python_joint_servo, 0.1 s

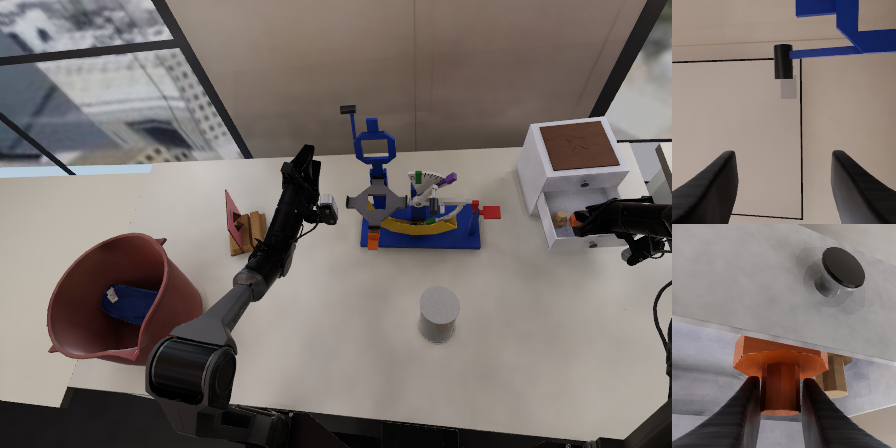R joints -17 114 -80 47 43 103, 481 -350 114, 56 32 -77, -47 88 2, 19. L joints -6 92 -52 11 -45 83, 482 216 323, 96 -23 14, 14 2 -99, 52. Camera -6 1 892, 50 22 -84, 12 -98 -18
right.servo_j([-0.296, 1.989, -1.403, 0.815, 0.750, 1.800])
right.gripper.move(0.019)
left.servo_j([-0.103, 1.605, -0.904, 0.191, -0.792, 1.448])
left.gripper.move(0.052)

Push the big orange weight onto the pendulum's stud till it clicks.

right.servo_j([-0.303, 1.936, -1.461, 0.780, 0.807, 1.863])
right.gripper.move(0.000)
